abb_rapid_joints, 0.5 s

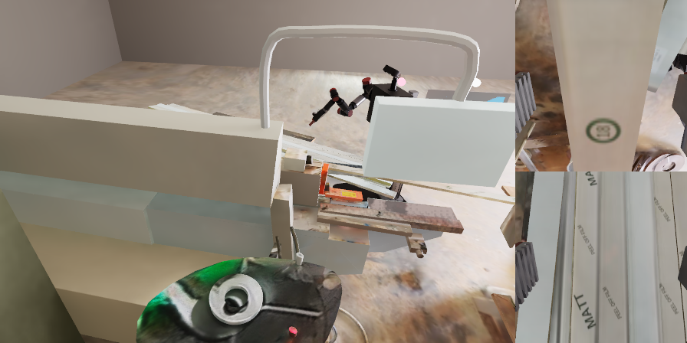R joints 159 -119 -94 -62 -42 114 47, 526 -186 340, 41 -38 -83, -69 -72 -1, 70. L joints -116 -34 118 -138 -74 120 -31, 260 476 275, -12 7 -99, -51 -86 0, 69. Camera 1347 2086 1412, -13 -83 -55, -99 16 0
T_ROB_R: MoveAbsJ [158.7,-118.6,-94.5,-62.5,-42.1,113.5,47.1], vmax, fine, tool0;
T_ROB_R: g_MoveTo 69.9;
T_ROB_L: MoveAbsJ [-116.0,-34.4,118.4,-138.0,-74.0,120.3,-31.0], vmax, fine, tool0;
T_ROB_L: g_MoveTo 69.4;

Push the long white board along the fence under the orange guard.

T_ROB_R: g_MoveTo 70.0;
T_ROB_L: MoveAbsJ [-117.7,-33.3,119.3,-137.8,-75.5,119.6,-31.4], vmax, fine, tool0;
T_ROB_L: g_MoveTo 70.0;
